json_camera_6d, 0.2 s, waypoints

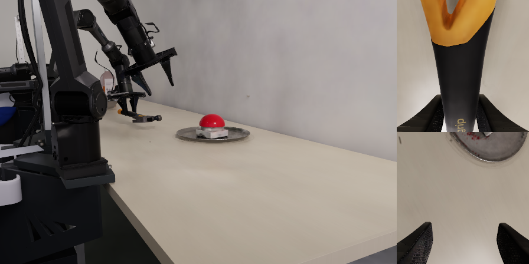R -107 -129 974, 39 80 45, 92 -38 -12, 62. L -288 -85 1479, 21 97 -9, 82 -13 56, 29. Camera 240, 0 -98 -18
{"right": {"position": [-0.107, -0.129, 0.974], "rotation": [-0.080, -0.461, 0.884, 0.916, -0.383, -0.117], "gripper": 0.062}, "left": {"position": [-0.288, -0.085, 1.479], "rotation": [-0.539, 0.187, 0.821, 0.816, -0.125, 0.564], "gripper": 0.029}}

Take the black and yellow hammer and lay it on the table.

{"right": {"position": [-0.107, -0.129, 0.975], "rotation": [-0.075, -0.460, 0.885, 0.916, -0.382, -0.121], "gripper": 0.062}, "left": {"position": [-0.298, -0.075, 1.487], "rotation": [-0.561, 0.204, 0.802, 0.804, -0.096, 0.586], "gripper": 0.000}}
